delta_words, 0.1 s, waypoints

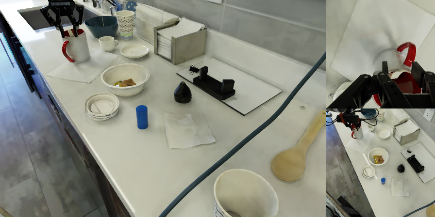R -336 282 779, 0 100 -1, -99 0 -15, 42. Camera 406, 0 63 78, 100 1 0

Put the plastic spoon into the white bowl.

R up 4 near 2 ccw 1 close 40
